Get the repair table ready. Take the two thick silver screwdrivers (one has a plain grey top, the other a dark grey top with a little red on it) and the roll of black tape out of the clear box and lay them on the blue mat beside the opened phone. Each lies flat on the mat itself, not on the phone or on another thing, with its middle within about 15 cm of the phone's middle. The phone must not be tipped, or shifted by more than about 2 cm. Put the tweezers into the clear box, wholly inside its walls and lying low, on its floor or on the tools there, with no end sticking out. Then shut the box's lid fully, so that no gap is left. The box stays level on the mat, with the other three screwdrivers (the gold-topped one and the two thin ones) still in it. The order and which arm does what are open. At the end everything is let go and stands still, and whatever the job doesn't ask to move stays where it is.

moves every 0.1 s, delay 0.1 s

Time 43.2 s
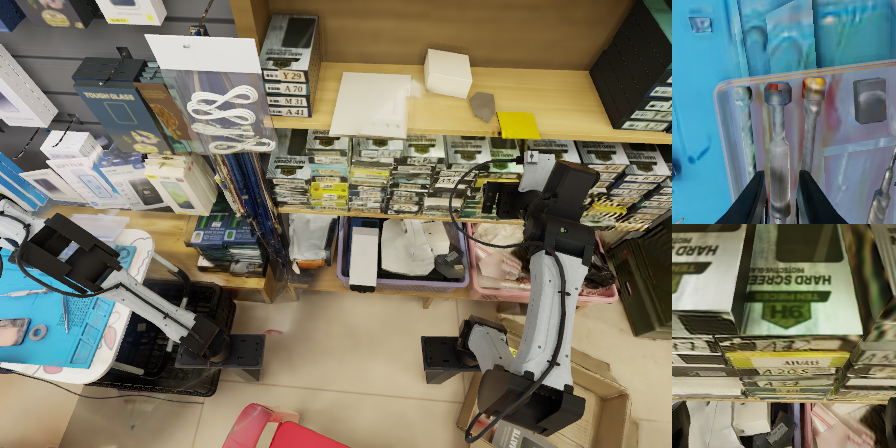C559 R593656367504556583600499495098 L316710351479598503516500599017

L498516501
L499517501
L499519501
L500520500
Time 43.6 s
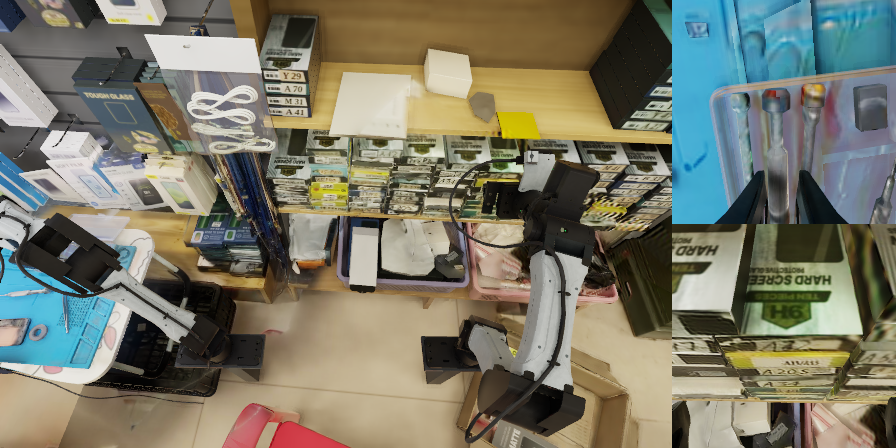C559 R593656367504556583600499495098 L316711351478597504516500599017

L500520500
L499521500
L499520500
L499520501
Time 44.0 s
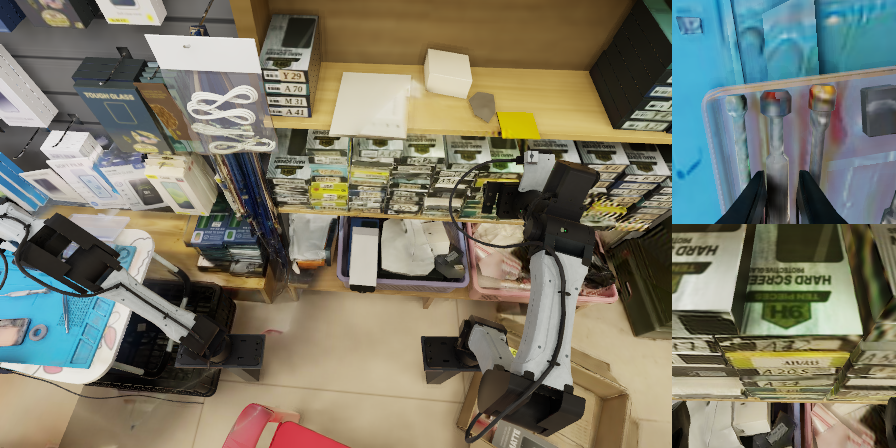C559 R593656367504556583600499495098 L316713351478597504516500599017

L499521501
L500521500499499497495
L501521500499499497495
L501520500499499497493
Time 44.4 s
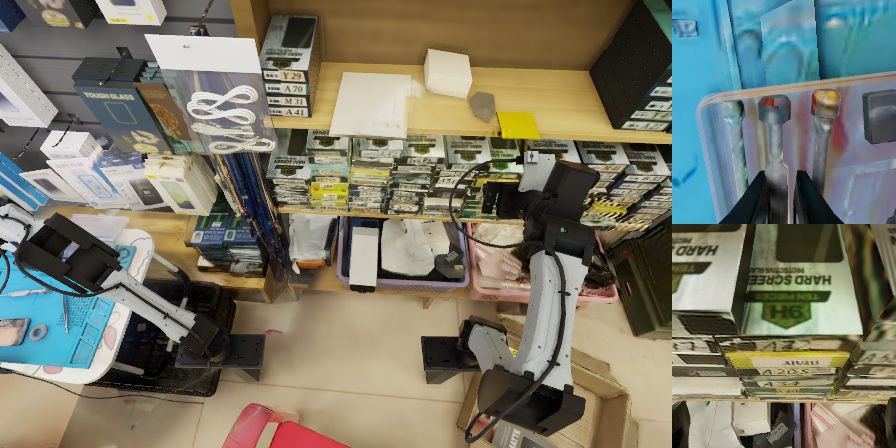C559 R593656367504556583600499495098 L315714352477597504516500599013

L501519499499499497494
L501519499499499497495
L502519499499499497495
L500500500500500500495
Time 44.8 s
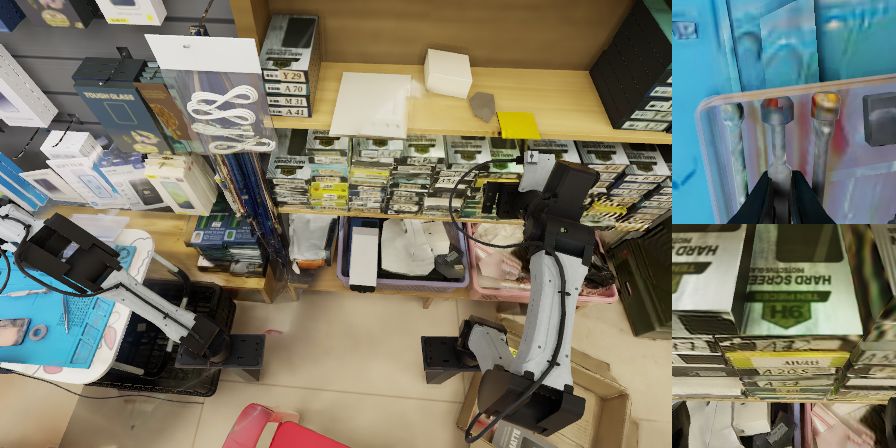C559 R593656367504556583600499495098 L315714352477597504516499599010

L500500500500500500505
hold
hold
L501496500
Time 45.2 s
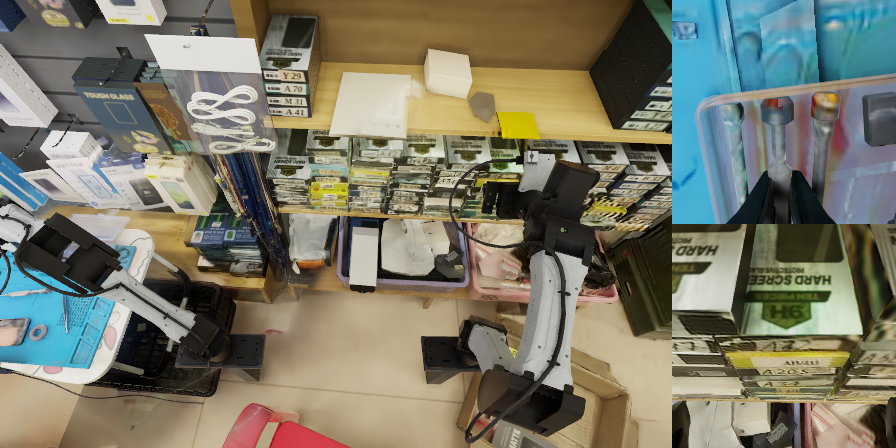C559 R593656367504556583600499495098 L315714352476597504516499599010

L501490500
L503475499499499498500
L505460498499498498500
L498459486499495498500
L496473471498492497500
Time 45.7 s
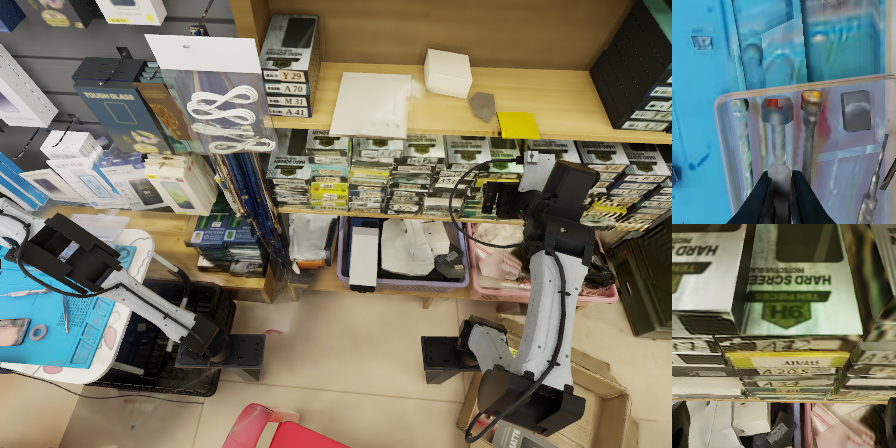C559 R593656367504556583600499495098 L314706352475597505516499599010

L497487463497491495500
L492499455497489494500
L487503454498489496500
L483507456498489498500
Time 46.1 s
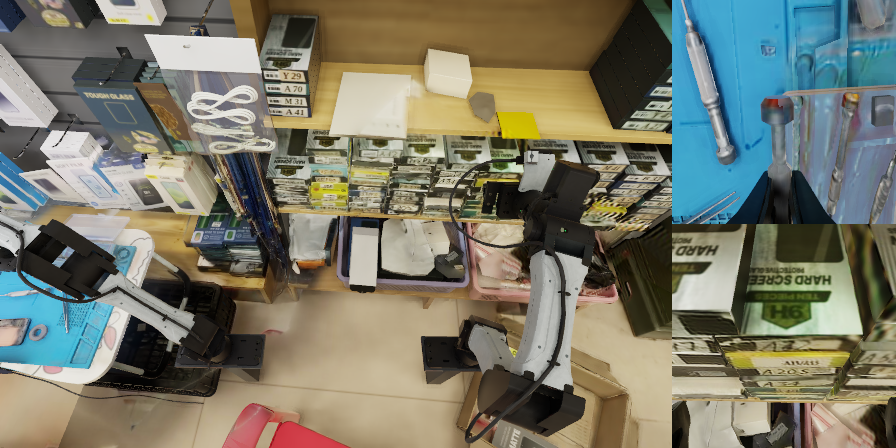C559 R593656367504556583600499495098 L312699343476597503508499600010

L481512456498490498500
L480514457498490498500
L481515463499491498500
L482526471499493497500
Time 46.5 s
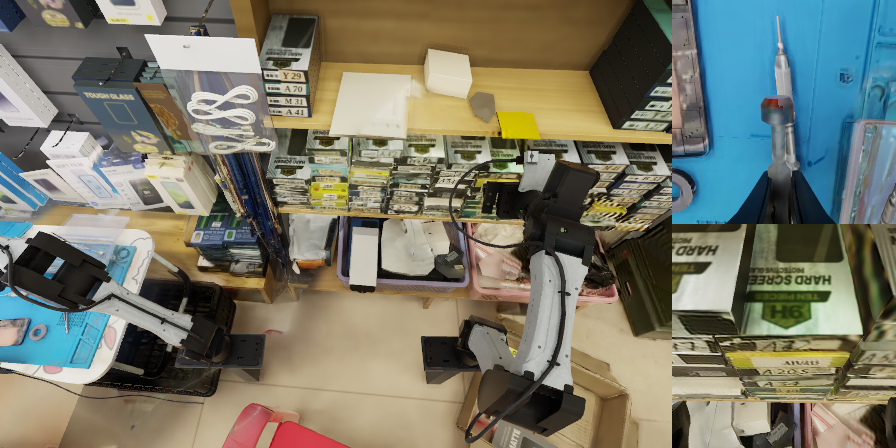C559 R593656367504556583600499495098 L307698329475597500496499600010

L483534478498495496500
L486532487499498497500
L487533493
L488530496499499498500
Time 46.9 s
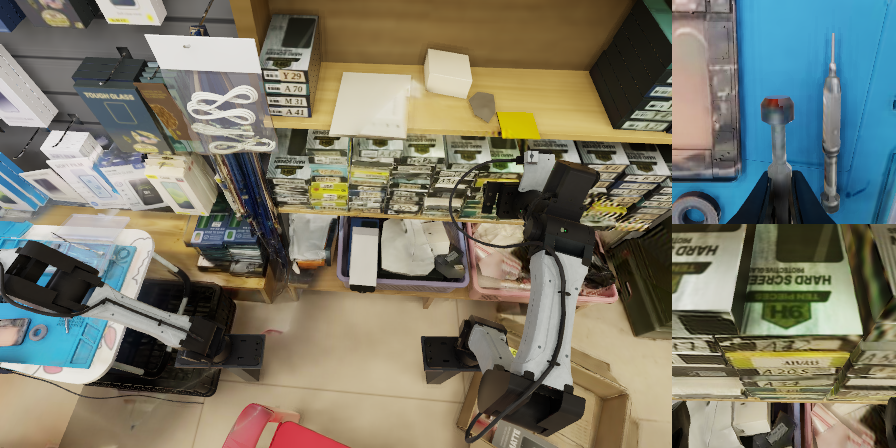C559 R593656367504556583600499495098 L304704323477597498492500600010

L490531497
L493529497499499497500
L494527497
L495526497
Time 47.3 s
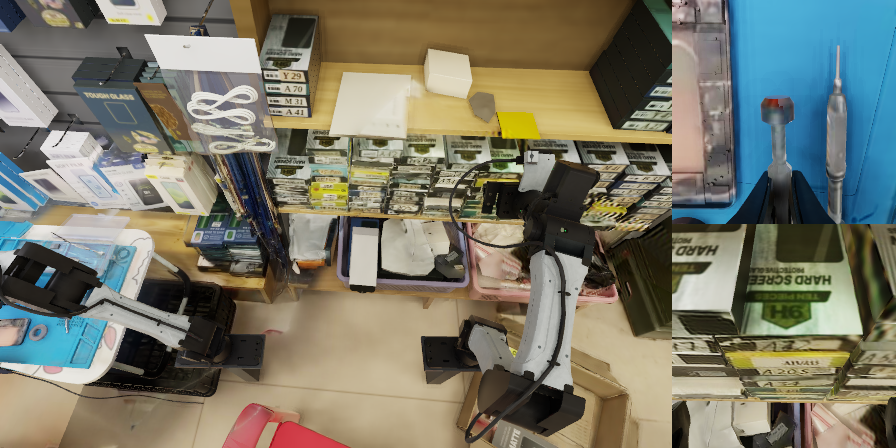C559 R593656367504556583600499495098 L302708323477597498492500600010

L495526497
L496527498499499497500
L496527498499499497500
L497527498499499496500
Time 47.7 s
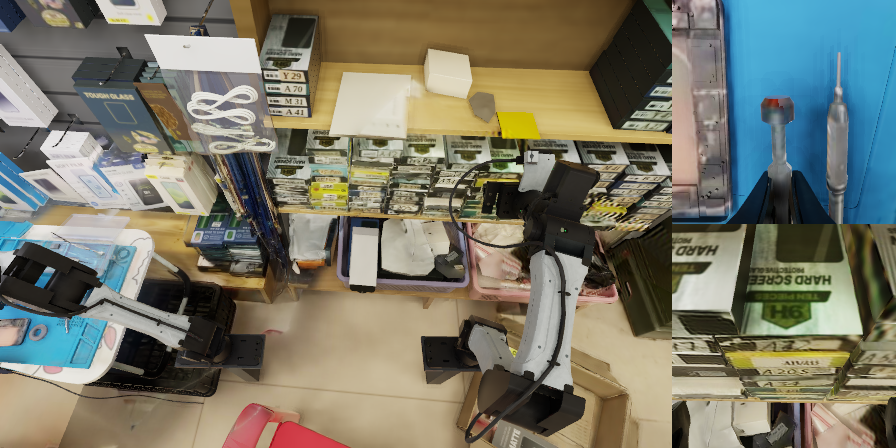C559 R593656367504556583600499495098 L301710323476597499492499600010

L498526498499499496500
L498524499499499496500
L498522499499499497500
L499522499499499497500
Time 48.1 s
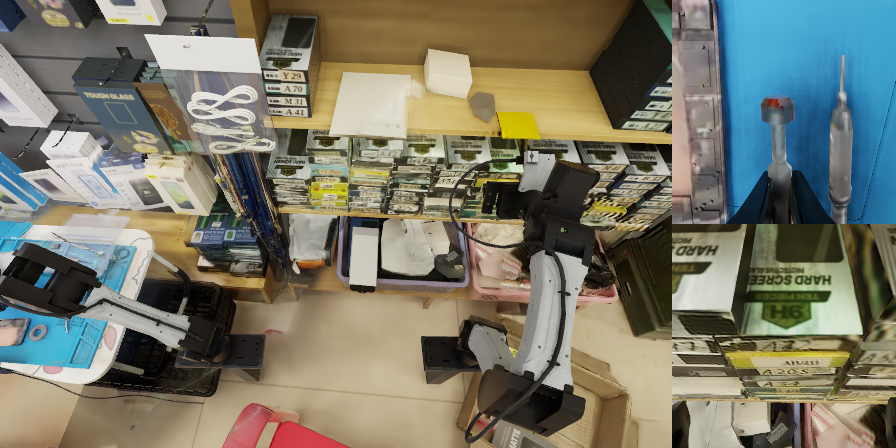C559 R593656367504556583600499495098 L300712323476597499492499600010

L499521498499499497514
L500520498499499496513
L499518497499499497508
L499518497499499497500
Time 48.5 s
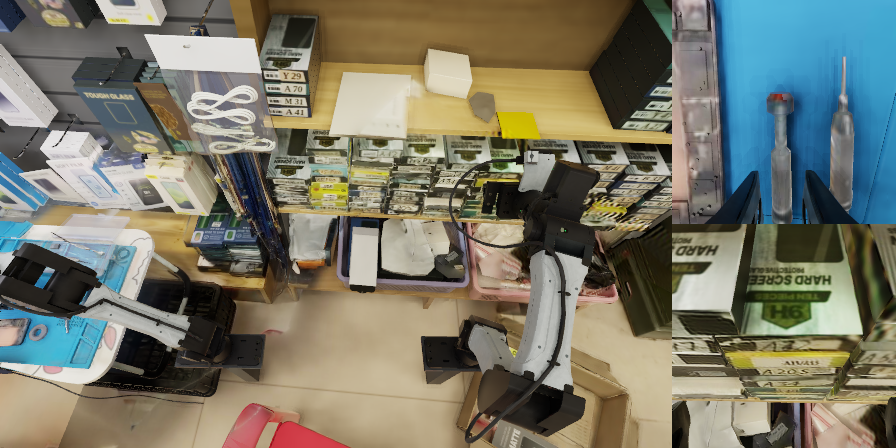C559 R593656367504556583600499495098 L300712323476597499492499600022

L499518497499499496500
L500518497499499496500
L500518498499499496500
L500518498499499496500
L500517498499499497500
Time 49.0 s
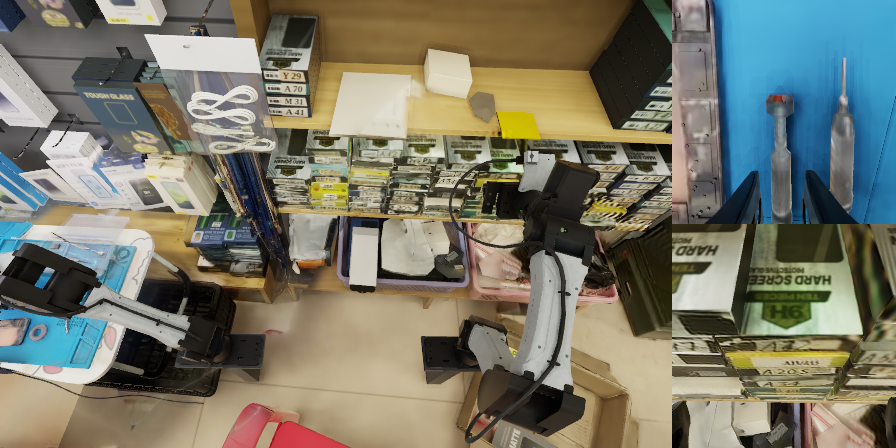C559 R593656367504556583600499495098 L300713323476597499492499600022

L500518497499499496500
L500517497499499496500
L500518497499499496500
L500517497499499496500
L500517497499499496500
L500517498499499496500
L500518498499499496500
L500518498499499496500
L500517497499499497500
L500517497499499497500
L500517497499499497500
L500517497499499496500
L500517497499499496500
L501516498499499497500
L500512499
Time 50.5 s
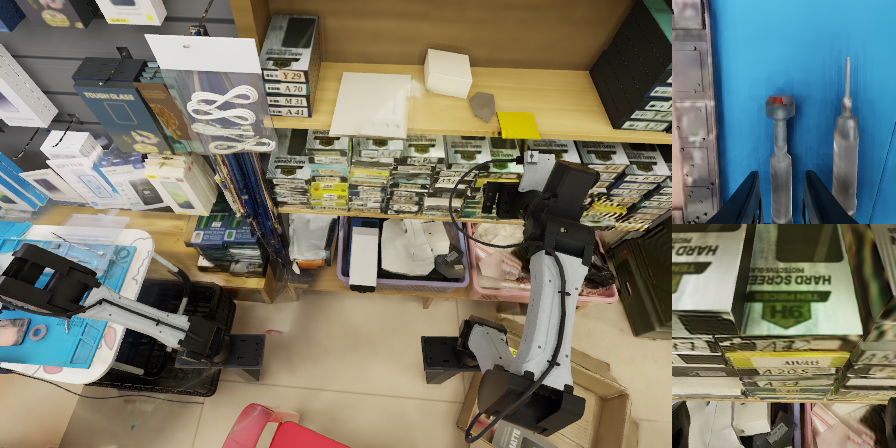C559 R593656367504556583600499495098 L300714323477597498492500600022

L500510499
L500510498
L500510498
L500509497
L500510497
L500510498
L500510498
L500504498
L500498498499499499500
L500482498499499502500
L500466498499499505500
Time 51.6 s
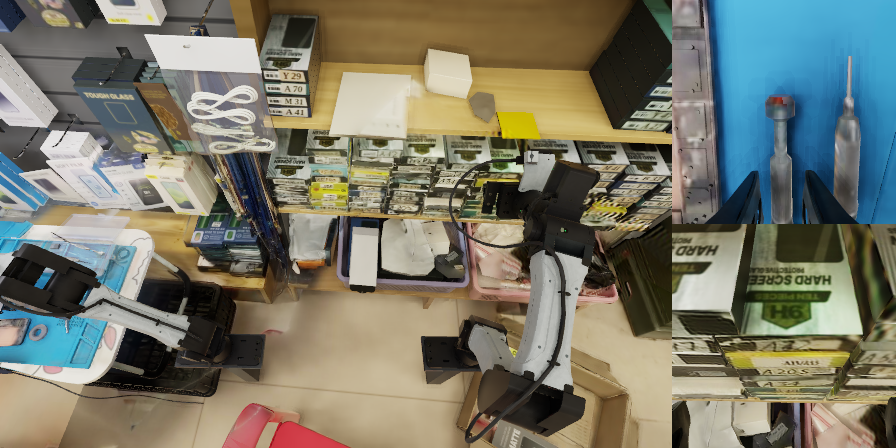C559 R593656367504556583600499495098 L300714323477597498492500600022

L506459496499504506500
L511452495499510507500
L517459495499517505500
L522474495498522502500
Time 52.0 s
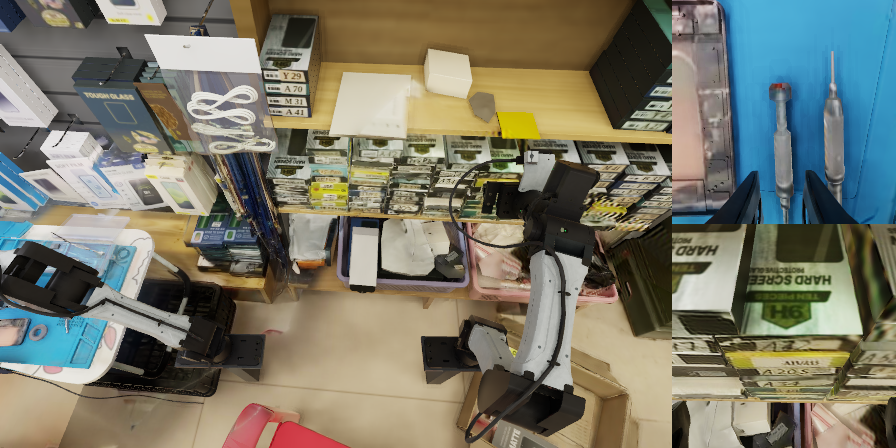C559 R593656367504556583600499495098 L302705323473596499497500600022

L524491496498526499500
L524499494499527498500
L522498494500528500500
L521493495500529501500
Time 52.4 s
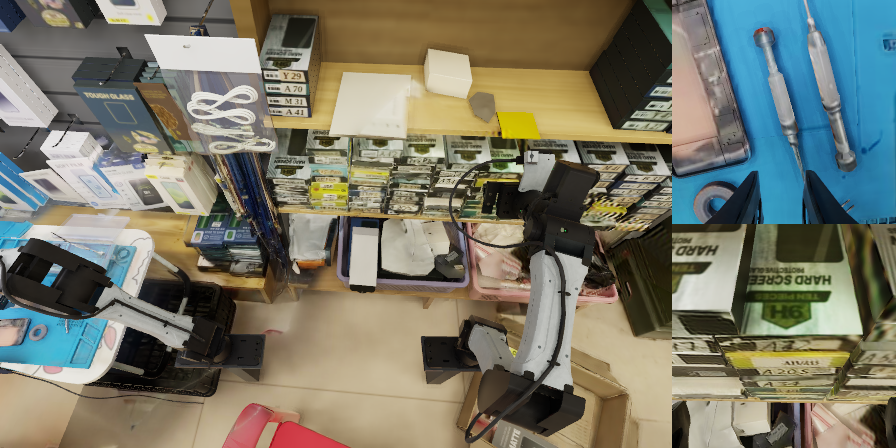C559 R593656367504556583600499495098 L310703322476597504520501598022

L520489497501529502500
L520489499501530502500
L522492498501530502500
L523494498501530501500
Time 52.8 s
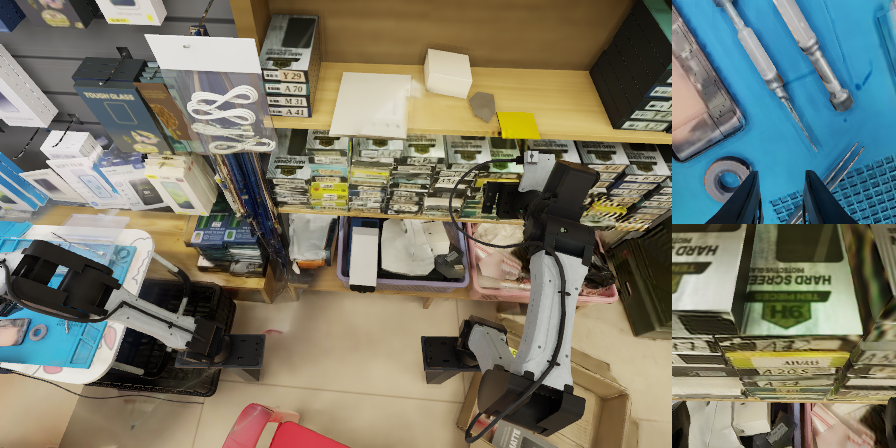C559 R593656367504556583600499495098 L318702320479597510546501589022

L523494497501530500500
L524493497501529500500
L526495498501529499500
L528497498501529498500
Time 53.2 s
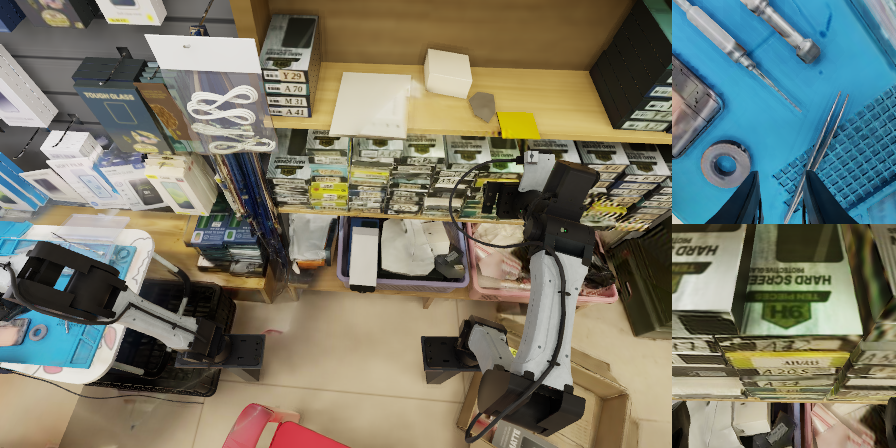C559 R593656367504556583600499495098 L325701319483597515569501572022

L523499499501528498500
L520501499501525498500
L517506499501519498500
L516510499502514498500
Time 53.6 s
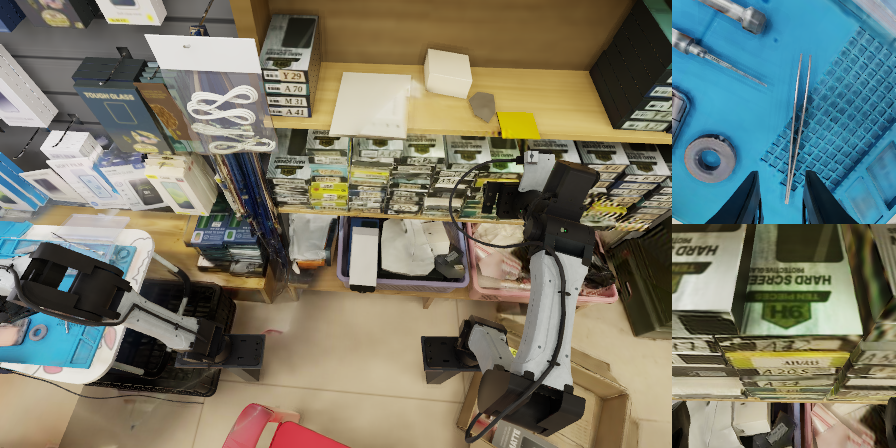C559 R593656367504556583600499495098 L330702319488598517585501552022

L511512500502508499500
L504511501503505500500
L498508502503502502500
L497506502503501502500
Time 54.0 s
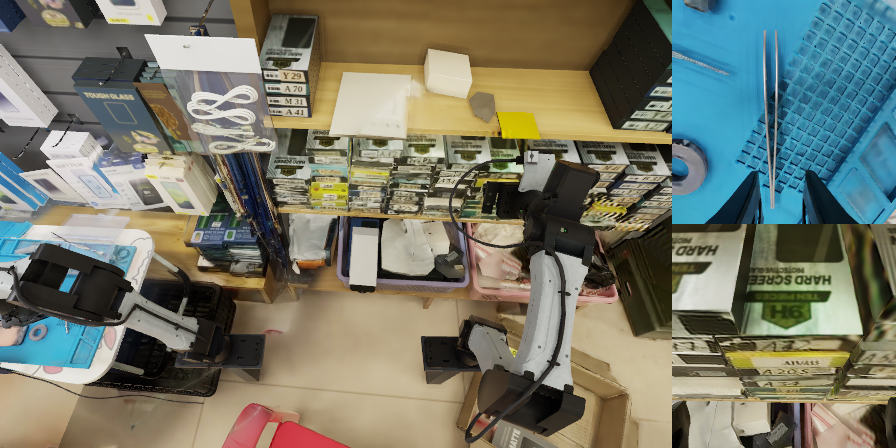C559 R593656367504556583600499495098 L334707318492598518590499544022

L498506502
L498506502
L498507502
L498508502
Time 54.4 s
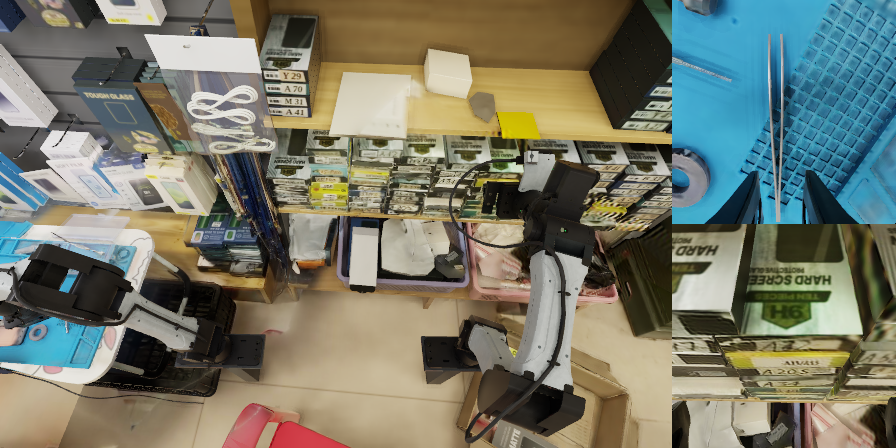C559 R593656367504556583600499495098 L333709318491598518590501544022

L499506501
L500505501
L501504501502500498500
L502505501502500498500
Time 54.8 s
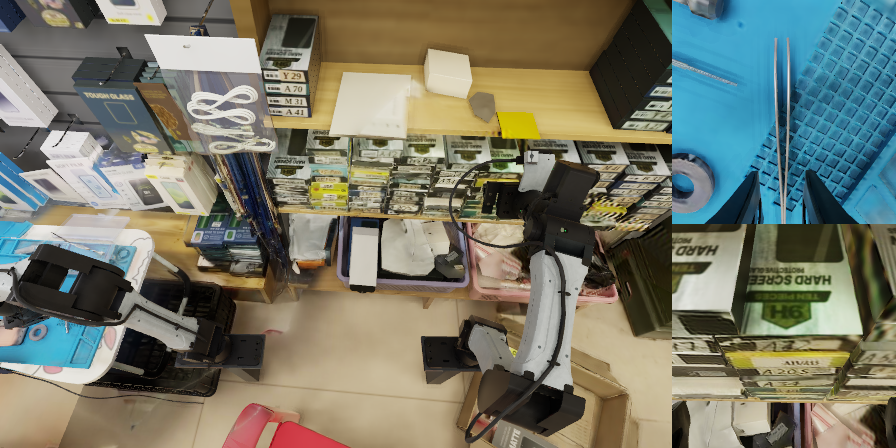C559 R593656367504556583600499495098 L332710318489598518590502544022

L502504501502500498500
L502504501502500497500
L502504501502500497500
L502504501502500497500
L502504501502500498500
L502504501502500498500
L502504501502500497500
L503504501502500497500
L503504501502500497500
L502504501502500497500
L503504501502500497500
L503504501502500497500
L502504501502500497500
L502504501502500497500
L502504501502500497500
L502504501502500497500
L502504501502500497500
L502503501502500498500
L501503501
hold
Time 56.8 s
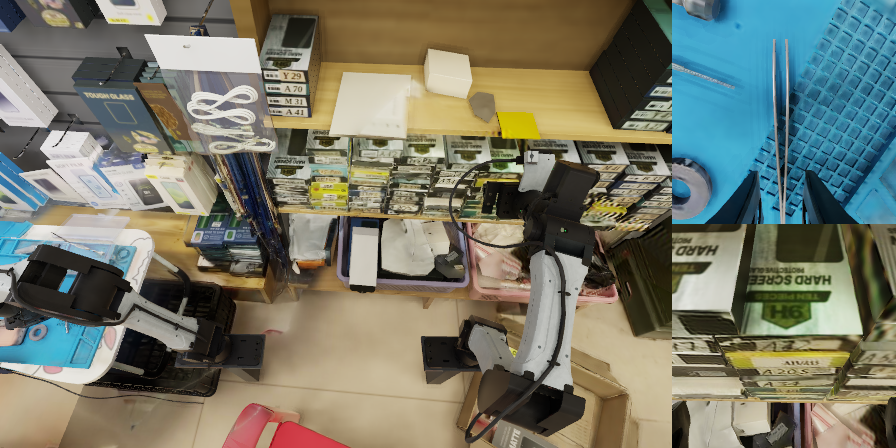C559 R593656367504556583600499495098 L332710319490598519590501544022

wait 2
L501503501
L501506503
L501506502
L501509503
L501511503
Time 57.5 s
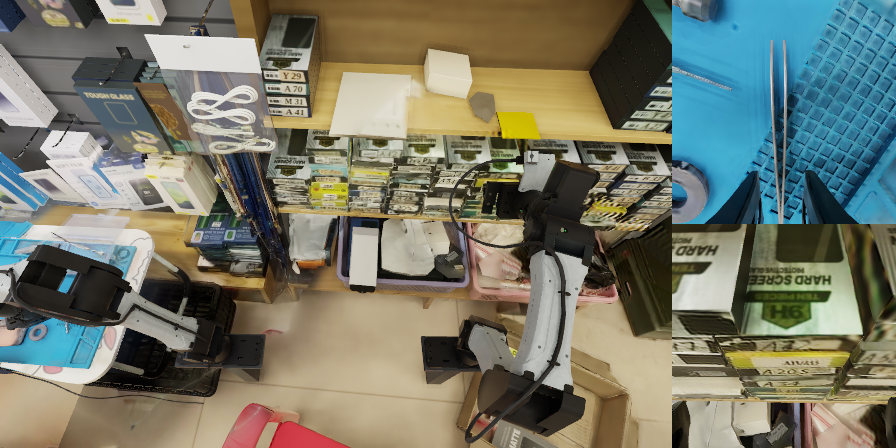C559 R593656367504556583600499495098 L332711319490598520590500543022

L501511504500501499500
L500511503
L499511503
L499510502
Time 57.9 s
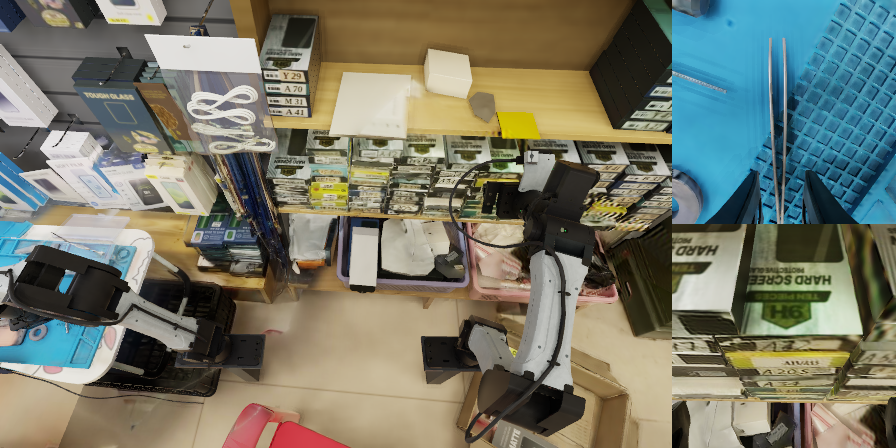C559 R593656367504556583600499495098 L332713319491598520590499543022

L500511502
L500512503
L500511503
L500511502
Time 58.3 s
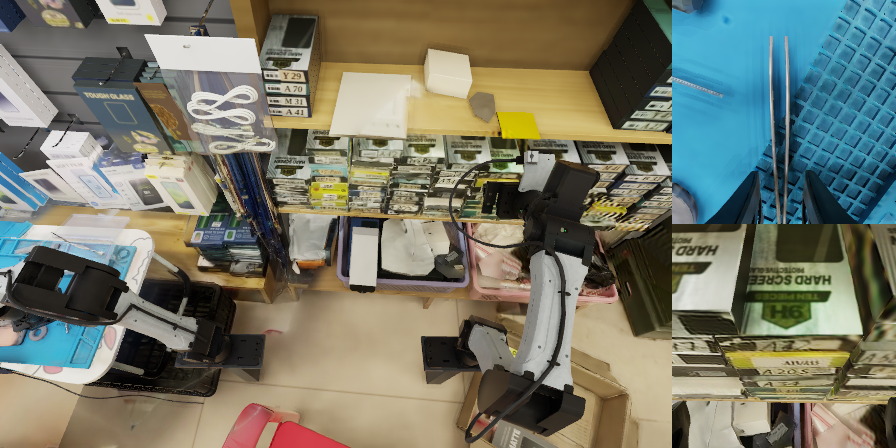C559 R593656367504556583600499495098 L332716319492598520590499543022

L500511502
L500511502
L500512502
L500500500
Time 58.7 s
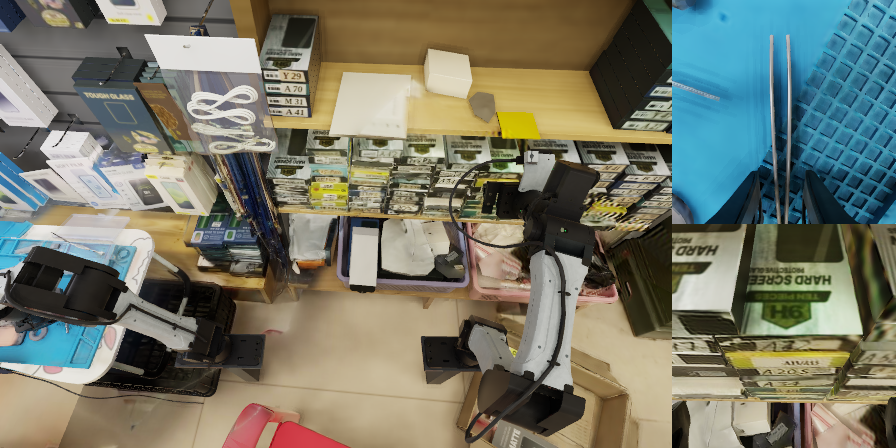C559 R593656367504556583600499495098 L332717319491598520590499543022

hold
hold
hold
L500500501500500500495
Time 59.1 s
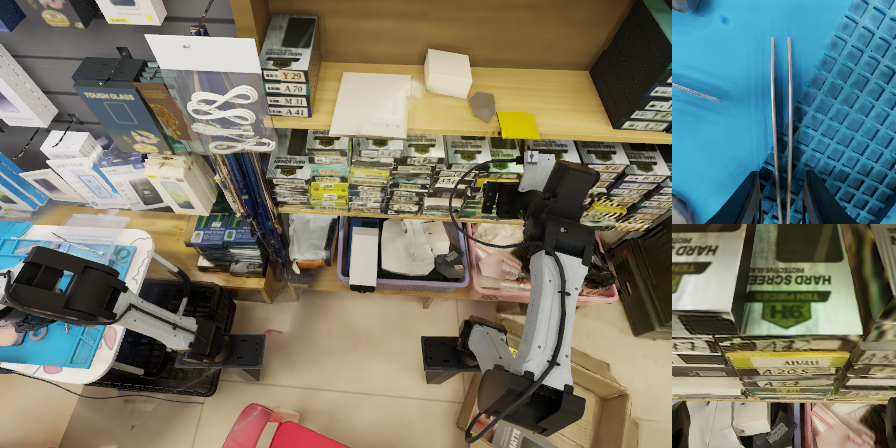C559 R593656367504556583600499495098 L332717319491598520590499543022

L500500501500500500495
L500500501500500500490
L500500501500500500491
L500500501500500500493
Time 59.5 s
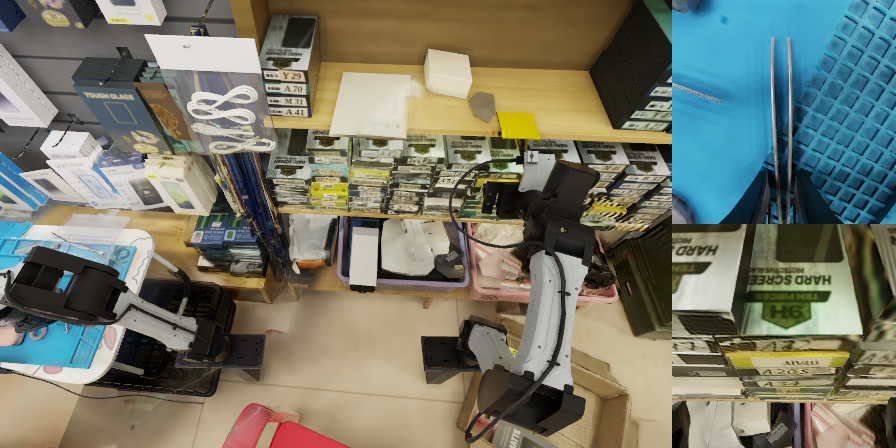C559 R593656367504556583600499495098 L332717319491598520590499543012

L500500501500500500495
L500500501500500500495
L500500500500500500495
L499500500500499500495
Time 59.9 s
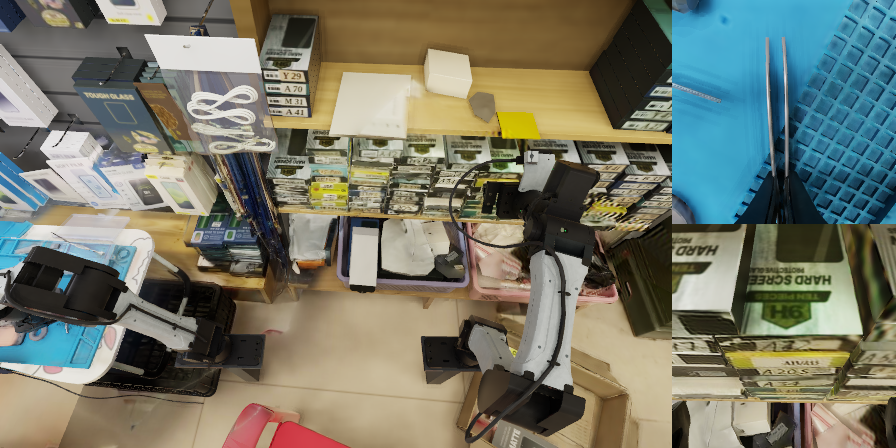C559 R593656367504556583600499495098 L332717319491598520590499543006

L499500500500499500495
L499500500500500500505
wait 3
L499495500
L499489500
L500473501
L500458502
L502457511500493501500
L505461519500487500500
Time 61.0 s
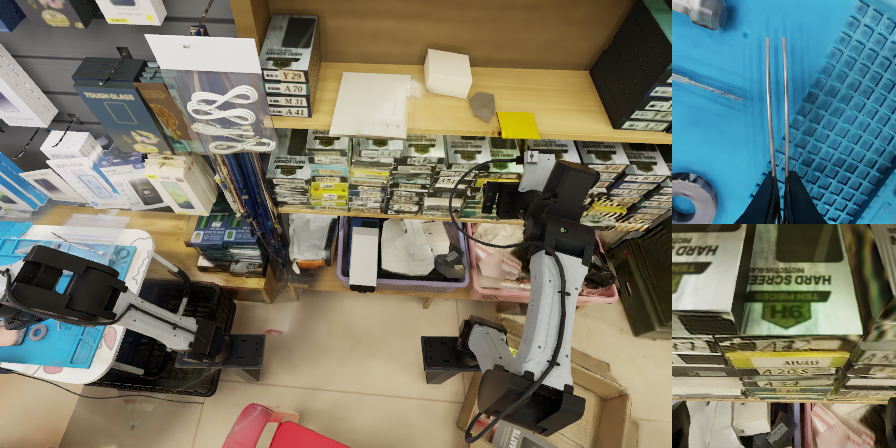C559 R593656367504556583600499495098 L330710320490597520590500543006

L509474527500480499500
L507478529499474500500
L503481528499470502500
L499482528498468503500
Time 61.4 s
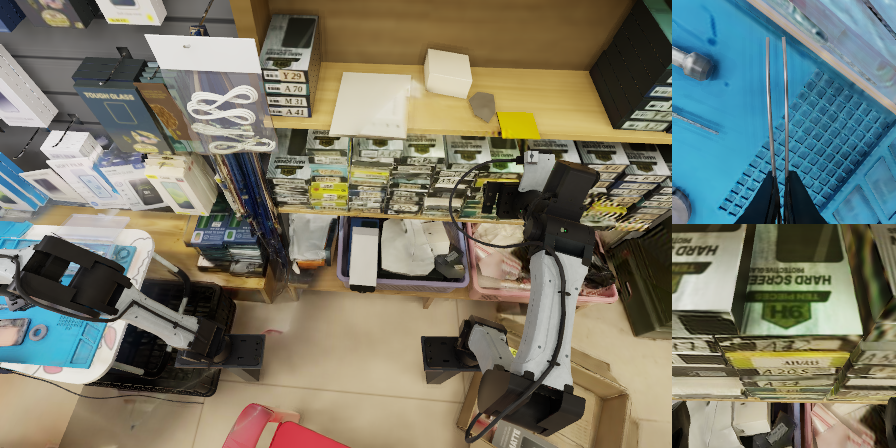C559 R593656367504556583600499495098 L332706330491598520583496556006

L496483528498467504500
L493482529498466506500
L492484529498466506500
L491487528498465505500
